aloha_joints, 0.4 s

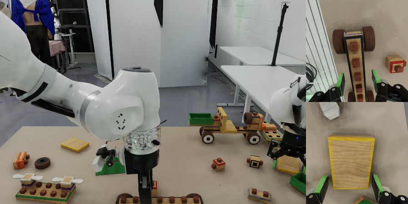R joints -20 14 10 -124 -3 135 22, 542 -504 6, -1 0 -100, -46 -89 0, 77. L joints -31 5 -18 -126 -1 132 -137, 350 -13 66, 0 -6 -100, 100 0 0, 54. Camera -138 -20 528, 93 -1 -36, -1 -100 0
[-0.547, 0.086, -0.311, -2.200, -0.021, 2.305, -2.397, 0.67, -0.348, 0.244, 0.182, -2.172, -0.049, 2.363, 0.383, 0.95]

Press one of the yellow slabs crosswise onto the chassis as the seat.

[-0.546, 0.058, -0.309, -2.188, -0.038, 2.264, -2.384, 0.66, -0.350, 0.236, 0.182, -2.187, -0.046, 2.383, 0.380, 0.29]
